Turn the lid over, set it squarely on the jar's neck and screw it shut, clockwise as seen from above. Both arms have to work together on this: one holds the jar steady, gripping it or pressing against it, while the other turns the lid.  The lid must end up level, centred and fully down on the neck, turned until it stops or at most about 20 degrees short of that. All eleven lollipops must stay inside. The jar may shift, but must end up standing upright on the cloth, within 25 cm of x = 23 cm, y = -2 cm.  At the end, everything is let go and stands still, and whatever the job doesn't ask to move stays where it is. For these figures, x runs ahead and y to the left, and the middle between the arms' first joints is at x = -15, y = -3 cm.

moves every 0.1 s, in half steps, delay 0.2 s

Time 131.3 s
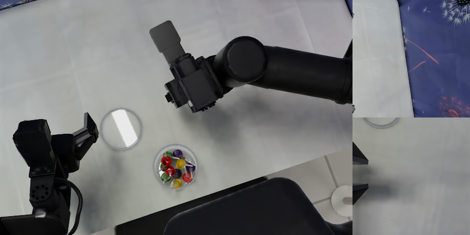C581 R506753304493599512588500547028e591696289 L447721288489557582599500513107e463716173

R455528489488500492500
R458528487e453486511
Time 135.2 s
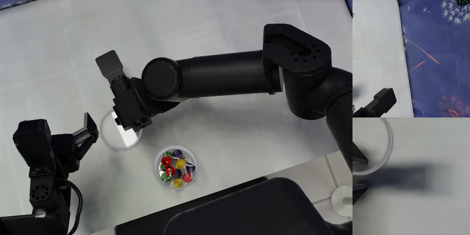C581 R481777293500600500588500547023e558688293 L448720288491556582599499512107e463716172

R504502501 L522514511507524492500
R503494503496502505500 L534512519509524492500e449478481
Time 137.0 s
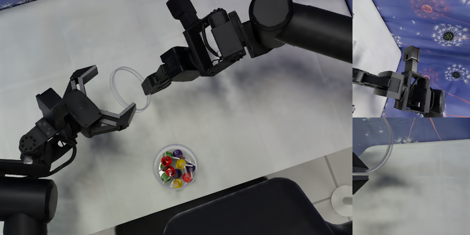C581 R488742304428561468559579517004e600684296 L479726305573520566569484429107e439712183

R507482511491506516496 L525502514506514495500
R503474509489504524496 L528500512508518494500
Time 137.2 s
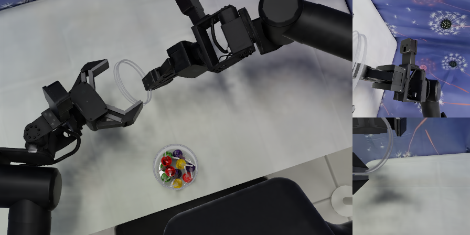C581 R489739306421552467552585511004e602685295 L483726307578516560562485423107e439713188

R507482512490504520496 L523502513507514496500
R503484509490506518496e502518486 L518502510506514495500
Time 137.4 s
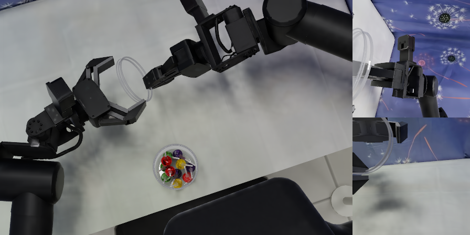C581 R489737306417545466546589507004e603685294 L486726308582513556557485419107e440714191

R502482507490506520496e502520486 L519500508506516495500
R501484504490504518496 L516500509506514495500
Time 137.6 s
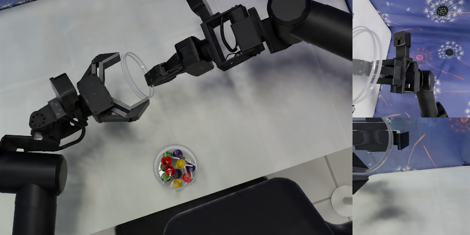C581 R490735307414538466539592503004e604686293 L488726309585510551552487416107e440715195

R499488504494502513496 L512500508505510497500
R497486503490504518496 L511500505506512495500
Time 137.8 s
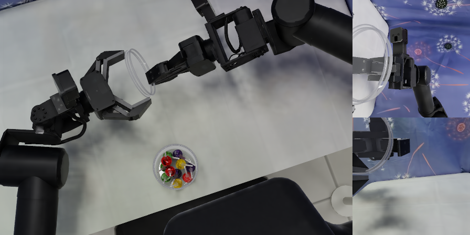C581 R490734307411531466533594499004e604688292 L490726309588507547547487413107e441715198

R497482503486504525496 L511498503508518494500
R499488504490504520496 L508500507506516495500
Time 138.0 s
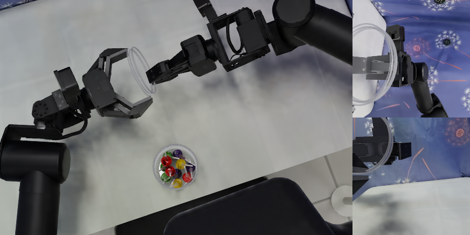C581 R490733308409525466528596496004e604689291 L491726310590505543543488411107e441715201

R497488503489506522496 L507500506503512497500
R497486503485506529496 L507498504506512495500
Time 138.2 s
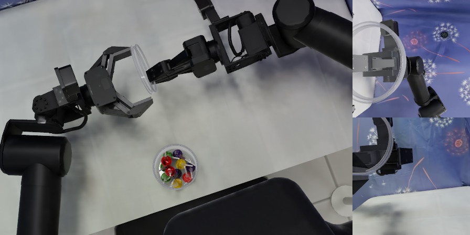C581 R490732308407516466520598491004e603690290 L492726310593503537537490408107e442715204

R498496499490504518496 L505498504503506497500
R497498503 L503500503
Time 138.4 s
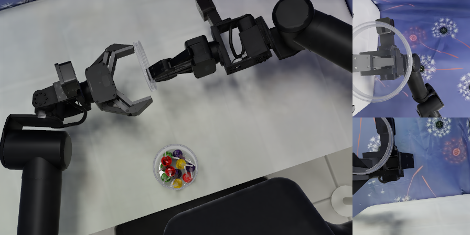C581 R490730308405505468510599486004e602692289 L493726310594501533533491406107e442715207

R497492503
R497492503
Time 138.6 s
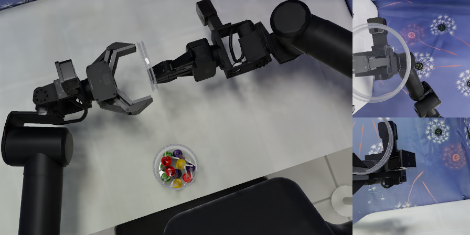C581 R490731308405501469506598483004e601693288 L493726311595500531531491405107e443715208

R497492503
R497492503
R498494501
R498496499
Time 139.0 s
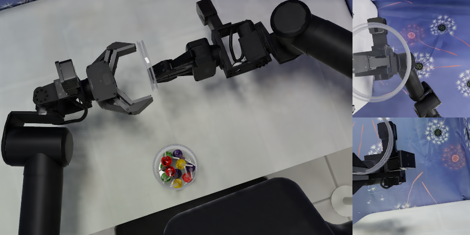C581 R490730308405500469506598483004e601693288 L493726311595500532531491405107e443715208

hold
hold
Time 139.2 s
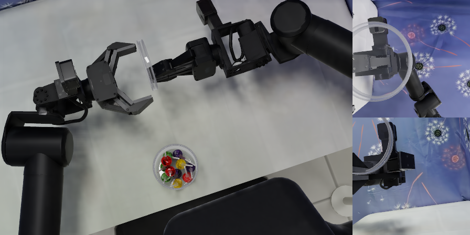C581 R490730308405500469505599484004e601693288 L493726311595500532531491405107e443715208

hold
L508494500494500498500
L516490501489500497500
L520482497477502493500
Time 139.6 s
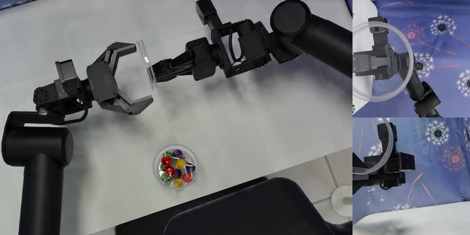C581 R490730308405500469505599484004e601693288 L494726311595500532531490406107e443715208

L516480494467502490500
L507476496466500490500
